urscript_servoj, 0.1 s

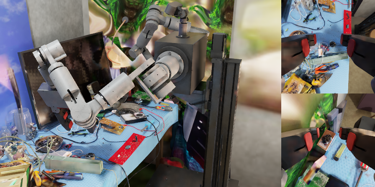R joints 17 112 53 84 -152 -64 -44, 171 -532 38, -48 -26 -84, -36 93 -8, 94. L joints -136 -50 104 -99 -88 118 45, 384 366 169, -5 -50 -87, -100 2 5, 106. Camera -420 1593 866, 35 -87 -34, -93 -37 0
servoj([0.3020, 1.9629, 0.9240, 1.4695, -2.6588, -1.1199, -0.7675]) # right
rq_move(28) # right
servoj([-2.3813, -0.8747, 1.8084, -1.7306, -1.5289, 2.0649, 0.7869]) # left
rq_move(0) # left

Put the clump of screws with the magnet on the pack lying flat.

rq_move(0) # right
servoj([-2.3805, -0.8781, 1.8058, -1.7303, -1.5334, 2.0628, 0.7896]) # left
